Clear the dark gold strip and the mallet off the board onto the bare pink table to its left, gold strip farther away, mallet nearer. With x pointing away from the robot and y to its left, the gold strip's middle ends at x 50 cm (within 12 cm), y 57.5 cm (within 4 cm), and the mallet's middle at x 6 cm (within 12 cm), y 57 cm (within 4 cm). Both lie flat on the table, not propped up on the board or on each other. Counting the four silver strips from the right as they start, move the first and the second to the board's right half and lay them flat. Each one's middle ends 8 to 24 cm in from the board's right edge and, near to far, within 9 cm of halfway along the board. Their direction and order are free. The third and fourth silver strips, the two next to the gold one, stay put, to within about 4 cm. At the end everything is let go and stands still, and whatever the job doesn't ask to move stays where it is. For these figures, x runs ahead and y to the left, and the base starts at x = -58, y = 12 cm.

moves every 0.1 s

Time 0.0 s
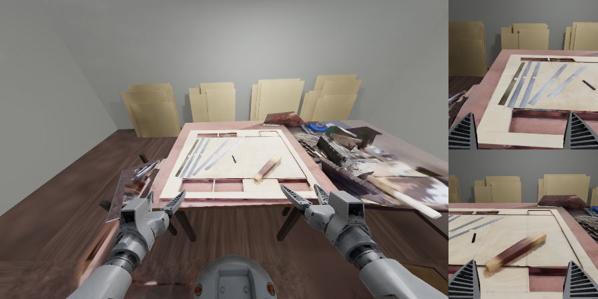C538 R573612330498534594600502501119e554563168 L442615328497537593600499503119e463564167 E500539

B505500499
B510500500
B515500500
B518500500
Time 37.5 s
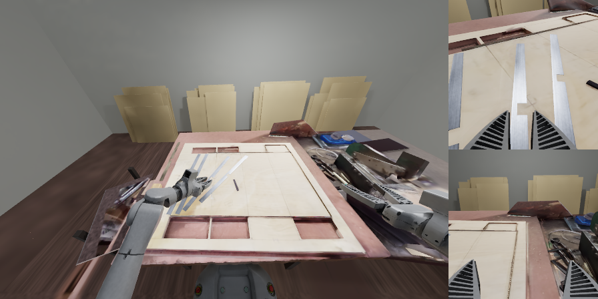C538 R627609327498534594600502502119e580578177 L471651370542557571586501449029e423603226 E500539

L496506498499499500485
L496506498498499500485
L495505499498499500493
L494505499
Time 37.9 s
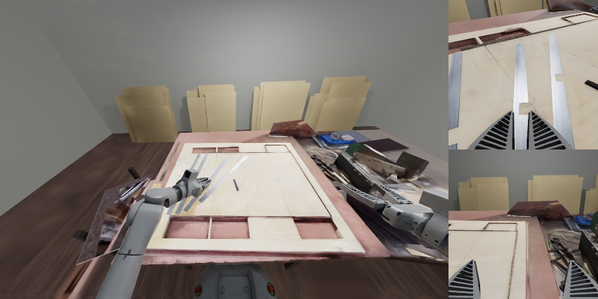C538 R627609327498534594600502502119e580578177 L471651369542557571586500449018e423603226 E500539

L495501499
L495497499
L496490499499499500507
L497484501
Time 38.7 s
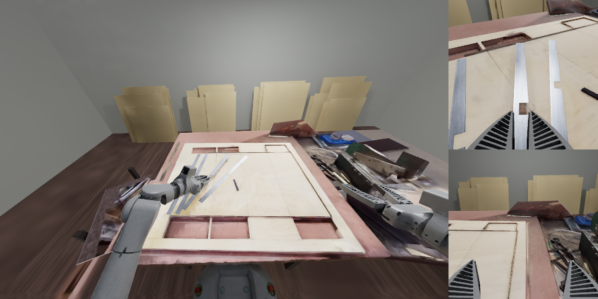C538 R627609327498534594600502502119e580578177 L471645369542557570586500449018e422603227 E500539

L497500501
L498500501
L498500501
L498500501
L498500501
hold
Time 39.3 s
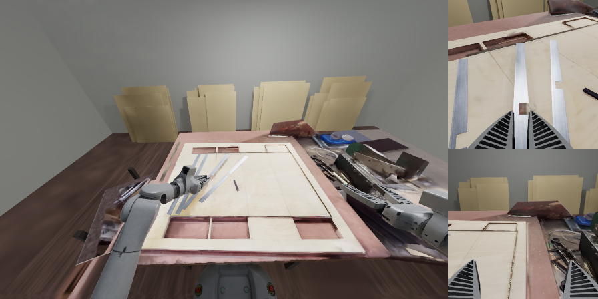C538 R627609327498534594600502502119e580578177 L470645369542557571586500449018e422603228 E500539

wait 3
L505500500
L510499501
L523498502500502500500
L532497504
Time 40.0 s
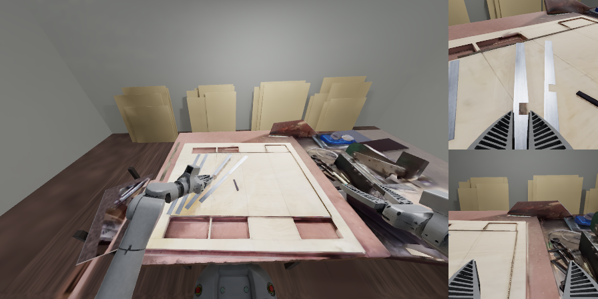C538 R627609327498534594600502502119e580578177 L476645369543558570586499448018e424604230 E500539

L540495505501502500500
L545494506501503500500
L547494507500503500500
L547495507500503500500
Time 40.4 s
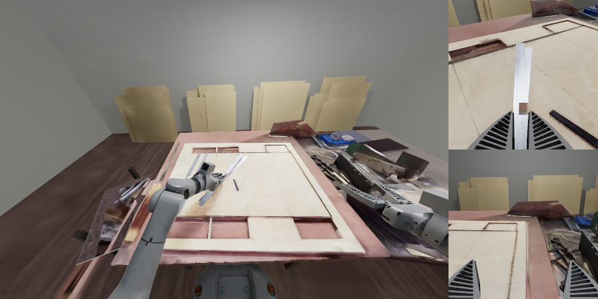C538 R627609327498534594600502502119e580578177 L495644371546558568583500444018e430606238 E500539

L548495507501503500500
L549496507501503500500
L549498507
L549498507500502499500
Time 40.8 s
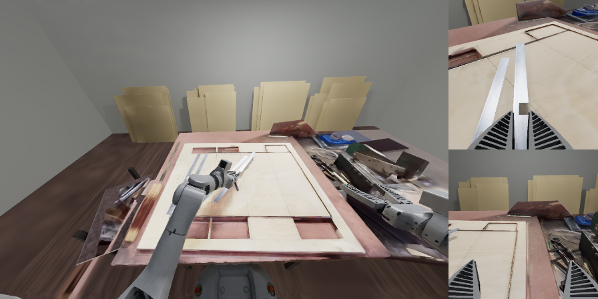C538 R627609327498534594600502502119e580578177 L515643374548558566581500441018e439608246 E500539

L550499507500503499500
L549501507500503500500
L550501507501503500500
L551501508501503500500
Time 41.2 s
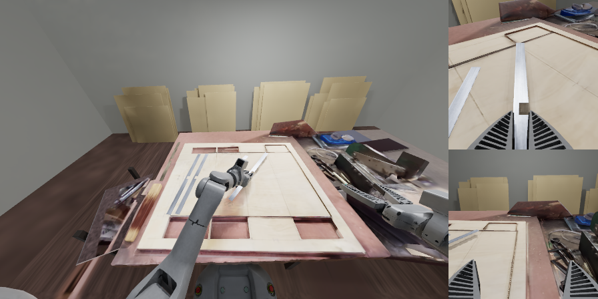C538 R627609327498534594600502502119e580578177 L535645376551558563578499438018e449607254 E500539

L552502508501503500500
L552502508501503499500
L552502507501504499500
L551502506501504499500
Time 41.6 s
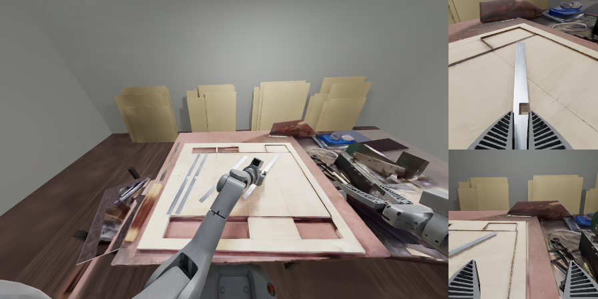C538 R627609327498534594600502502119e580578177 L555648379554558561575499434018e460604261 E500539

L546501506501503499500
L542502505
L531502503501502499500e507491519
L523502501e499493517
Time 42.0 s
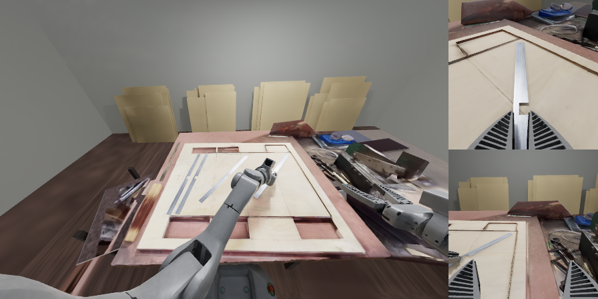C538 R627609327498534594600502502119e580578177 L569651380556558559573499432018e466601268 E500539

L506503505
L503502502
L502501500500501500514
L502501499500501500513e496499504
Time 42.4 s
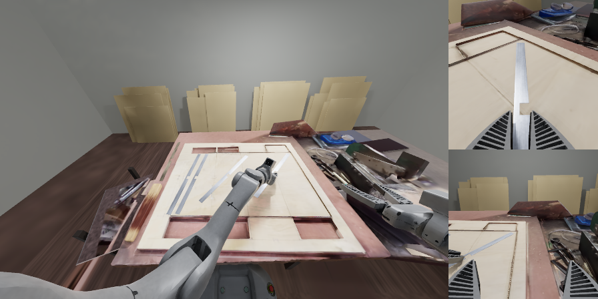C538 R627609327498534594600502502119e580578177 L570651381556557560573500432026e465600270 E500539

L502501498500500500507
hold
hold
hold
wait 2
